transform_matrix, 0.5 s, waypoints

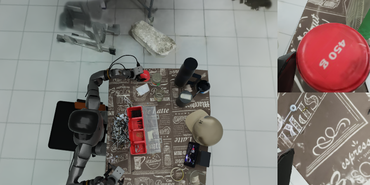R 180 -243 119, 17 30 -94, 85 -53 -1, 82. L 263 409 76, 73 30 -61, 38 -93 -1, 65. Camera 296 -77 1476, -4 25 -97, 99 12 -1
right matrix: 0.500 0.848 0.174 0.180 0.793 -0.530 0.301 -0.243 0.348 -0.012 -0.937 0.119; gripper: 0.082
left matrix: 0.567 0.377 0.732 0.263 0.223 -0.926 0.304 0.409 0.793 -0.009 -0.609 0.076; gripper: 0.065

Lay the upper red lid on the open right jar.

right matrix: 0.499 0.849 0.175 0.180 0.793 -0.529 0.302 -0.242 0.349 -0.012 -0.937 0.120
left matrix: 0.509 0.230 0.830 0.278 0.130 -0.973 0.190 0.337 0.851 0.011 -0.525 0.145; gripper: 0.055
